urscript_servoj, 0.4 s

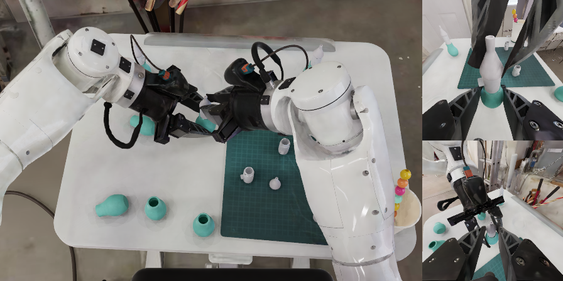R joints -73 -86 76 -108 -37 57 72, 473 37 142, 43 65 -62, 82 -57 -4, 20. L joints 36 -57 -28 -65 -24 6 -68, 476 41 66, -5 -76 -65, -100 8 -2, 37. Camera 0 0 855, 49 4 -87, 3 -100 -2
servoj([-1.2677, -1.5039, 1.3231, -1.8765, -0.6522, 0.9982, 1.2577]) # right
rq_move(195) # right
servoj([0.6360, -0.9908, -0.4844, -1.1294, -0.4164, 0.0974, -1.1883]) # left
rq_move(142) # left

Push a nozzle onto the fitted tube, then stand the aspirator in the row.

servoj([-1.2683, -1.5034, 1.3221, -1.8764, -0.6586, 0.9967, 1.2586]) # right
rq_move(128) # right
servoj([0.6353, -0.9901, -0.4848, -1.1318, -0.4166, 0.0985, -1.1873]) # left
rq_move(255) # left
